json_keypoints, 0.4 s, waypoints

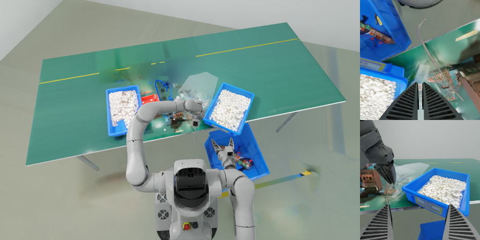R 332 -256 172, 92 1 -38, 2 -100 2, 119. L 546 -120 119, 34 -13 -93, 25 97 -4, 8. Camera -187 48 1417, 48 -2 -87, -5 -100 -1
{"right": {"points": [221.4, -257.2, 218.0, 331.0, -186.3, 171.1, 333.8, -325.3, 173.6]}, "left": {"points": [505.2, -104.4, 231.1, 549.7, -106.3, 118.8, 542.8, -133.7, 120.0]}}

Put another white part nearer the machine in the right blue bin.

{"left": {"points": [517.7, -203.4, 219.7, 573.4, -217.8, 113.7, 563.8, -240.2, 114.5]}}
